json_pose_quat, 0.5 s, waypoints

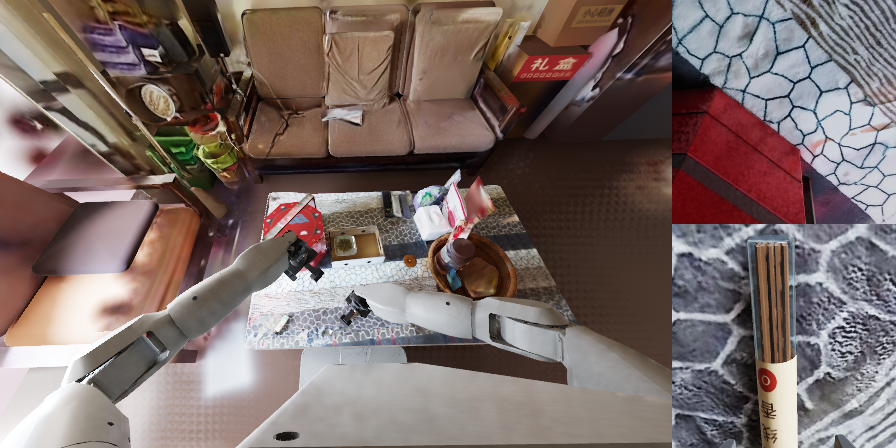R 323 -21 38, 1 -1 -100, 69 73 0, 35. L 441 203 207, 0 1 -100, -76 65 1, 86. Base. Camera 158 59 997, 52 1 -86, -1 -100 -2
{"right": {"position": [0.323, -0.021, 0.038], "rotation": [0.008, 0.371, 0.929, -0.002], "gripper": 0.035}, "left": {"position": [0.441, 0.203, 0.207], "rotation": [0.002, -0.419, 0.908, 0.004], "gripper": 0.086}, "base": [0.000, 0.000, 0.000]}

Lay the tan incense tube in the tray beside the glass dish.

{"right": {"position": [0.325, -0.020, 0.022], "gripper": 0.036}}
